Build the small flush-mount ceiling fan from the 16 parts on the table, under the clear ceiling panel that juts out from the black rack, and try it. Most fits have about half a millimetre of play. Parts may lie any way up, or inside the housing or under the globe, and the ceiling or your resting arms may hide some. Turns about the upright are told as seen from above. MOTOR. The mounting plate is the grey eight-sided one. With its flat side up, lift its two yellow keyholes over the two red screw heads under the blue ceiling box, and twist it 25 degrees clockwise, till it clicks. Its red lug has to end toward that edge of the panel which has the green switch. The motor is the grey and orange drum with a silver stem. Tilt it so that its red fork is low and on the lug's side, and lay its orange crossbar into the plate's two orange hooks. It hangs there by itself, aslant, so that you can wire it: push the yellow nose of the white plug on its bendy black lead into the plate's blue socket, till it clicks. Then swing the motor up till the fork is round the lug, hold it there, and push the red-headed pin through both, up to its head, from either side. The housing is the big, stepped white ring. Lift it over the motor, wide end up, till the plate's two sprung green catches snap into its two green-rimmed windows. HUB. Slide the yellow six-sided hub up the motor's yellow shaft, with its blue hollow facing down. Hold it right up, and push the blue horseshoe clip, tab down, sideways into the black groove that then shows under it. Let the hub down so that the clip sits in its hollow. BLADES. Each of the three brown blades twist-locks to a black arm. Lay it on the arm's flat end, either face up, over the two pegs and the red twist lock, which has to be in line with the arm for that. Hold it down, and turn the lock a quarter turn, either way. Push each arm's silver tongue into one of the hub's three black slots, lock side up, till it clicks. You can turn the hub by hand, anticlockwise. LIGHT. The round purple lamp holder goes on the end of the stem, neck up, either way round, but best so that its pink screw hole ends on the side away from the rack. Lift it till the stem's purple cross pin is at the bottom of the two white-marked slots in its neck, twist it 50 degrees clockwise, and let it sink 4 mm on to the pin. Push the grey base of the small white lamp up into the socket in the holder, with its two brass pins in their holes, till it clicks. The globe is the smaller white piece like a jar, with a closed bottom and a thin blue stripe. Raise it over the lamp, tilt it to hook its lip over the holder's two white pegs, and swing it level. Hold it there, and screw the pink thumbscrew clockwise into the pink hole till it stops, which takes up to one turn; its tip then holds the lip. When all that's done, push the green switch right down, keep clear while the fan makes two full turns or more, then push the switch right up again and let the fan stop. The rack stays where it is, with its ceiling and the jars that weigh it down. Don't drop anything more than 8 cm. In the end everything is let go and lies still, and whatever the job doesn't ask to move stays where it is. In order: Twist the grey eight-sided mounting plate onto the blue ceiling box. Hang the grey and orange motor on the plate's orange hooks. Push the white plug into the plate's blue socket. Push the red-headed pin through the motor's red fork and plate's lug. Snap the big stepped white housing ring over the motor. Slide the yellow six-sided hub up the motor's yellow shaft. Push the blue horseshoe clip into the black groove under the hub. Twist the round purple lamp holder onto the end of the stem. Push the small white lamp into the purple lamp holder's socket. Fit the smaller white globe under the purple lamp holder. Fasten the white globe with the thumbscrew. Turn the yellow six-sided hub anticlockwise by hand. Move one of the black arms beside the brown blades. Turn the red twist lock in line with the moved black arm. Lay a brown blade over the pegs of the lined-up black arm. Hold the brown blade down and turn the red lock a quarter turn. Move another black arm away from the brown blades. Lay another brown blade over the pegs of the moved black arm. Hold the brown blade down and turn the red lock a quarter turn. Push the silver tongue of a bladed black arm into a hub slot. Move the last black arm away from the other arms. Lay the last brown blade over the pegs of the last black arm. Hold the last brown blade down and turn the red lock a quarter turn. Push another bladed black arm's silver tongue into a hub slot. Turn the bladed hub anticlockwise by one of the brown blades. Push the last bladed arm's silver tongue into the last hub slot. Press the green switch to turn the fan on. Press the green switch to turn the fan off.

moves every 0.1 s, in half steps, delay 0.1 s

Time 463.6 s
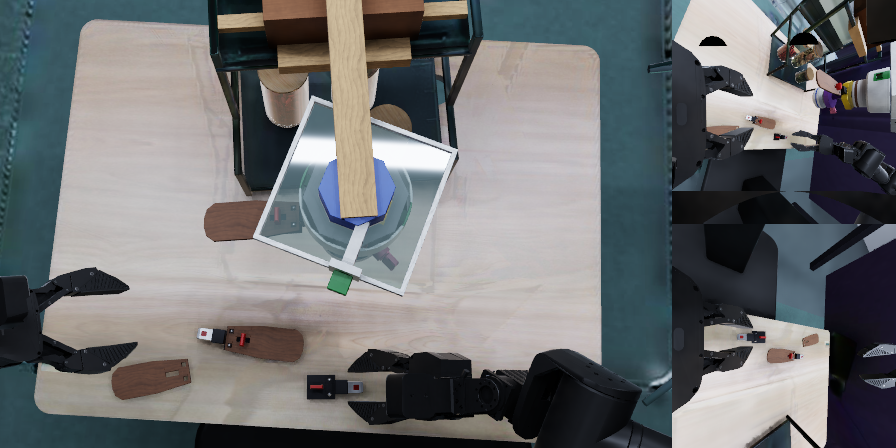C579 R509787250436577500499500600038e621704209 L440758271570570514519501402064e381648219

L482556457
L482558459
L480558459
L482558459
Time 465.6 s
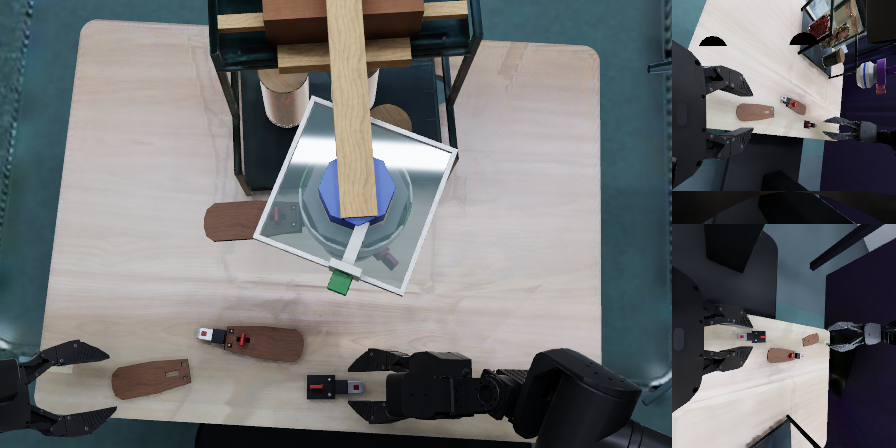C579 R509787251436577500500500600038e621704210 L427788252569571514519501402064e385673218

L508496498
L508496498
L510496498
L510496498
L510496498
L510496498
L510496498
L510496498
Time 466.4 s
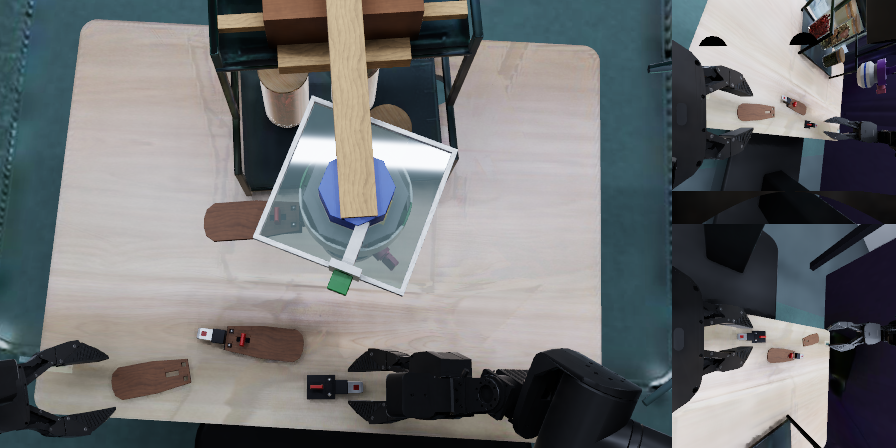C579 R509787251436577500500500600038e621704210 L427788252569571514519501402064e385673218

L508496500
L506496500
L504498500
hold
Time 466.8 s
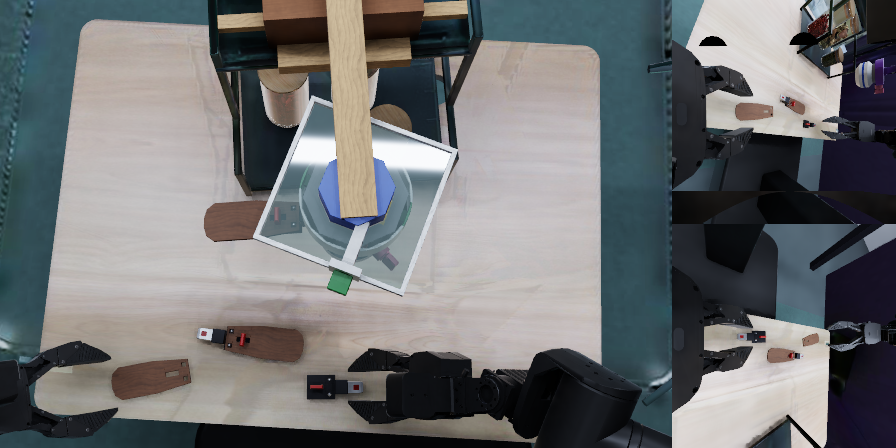C579 R509787251436577500500500600038e620704210 L428788252570570514519500402064e385673218

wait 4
R490518500
R482532499
R480534495
R484528495
R486522499
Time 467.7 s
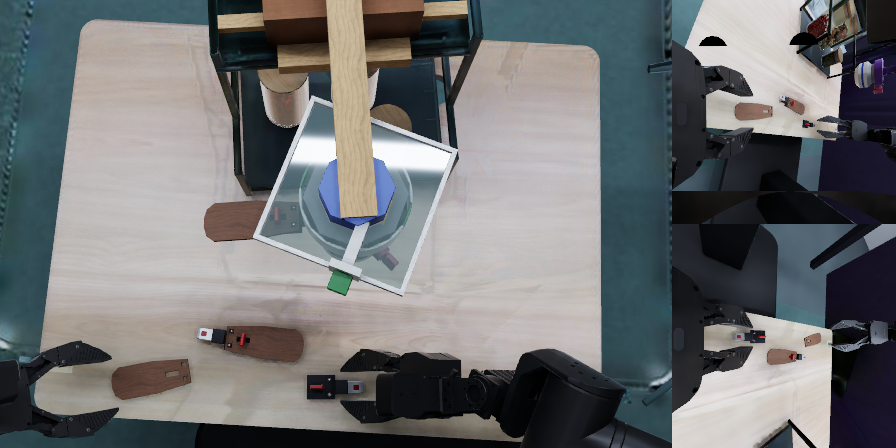C579 R506792251436577500500500600038e617707210 L428787252570570514519500402064e385673218

R488518499
R490514498
R492512496
R492510498500500500495
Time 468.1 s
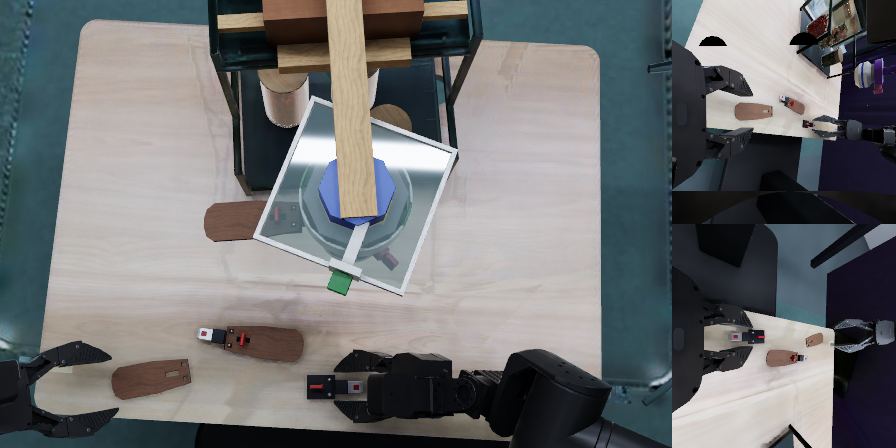C579 R504795251436577500500500600038e614709210 L428787252570570514519500402064e385673218

R490510498500500500495
R490512498
R494508498500498500484
R498502498500498500485
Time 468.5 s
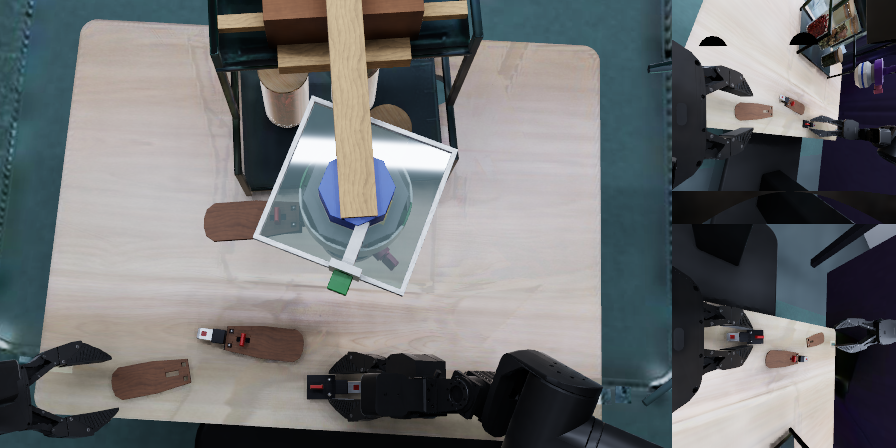C579 R503797251436577500500500600032e613710210 L428787252570570514519500402064e385673218

R498500498500500500489
hold
hold
hold
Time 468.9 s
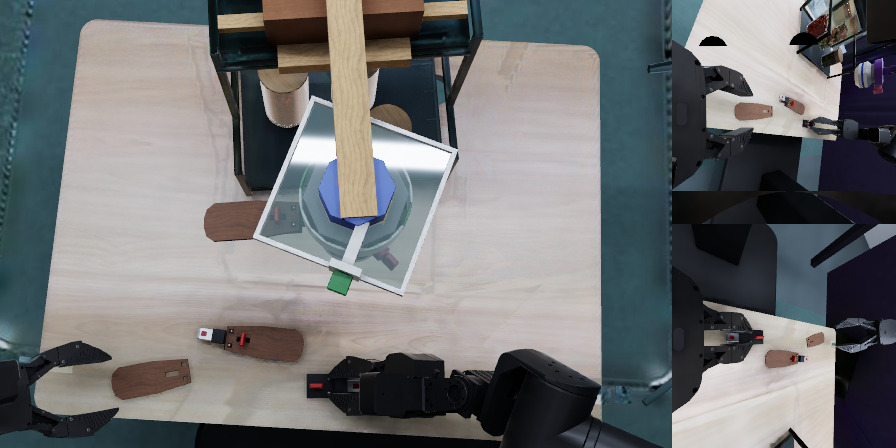C579 R502798251436577500500500600020e612710211 L428787252570570514519500402064e385673218

hold
R500500498500498500488
R502500498500498500488
R502500498500500500488
hold
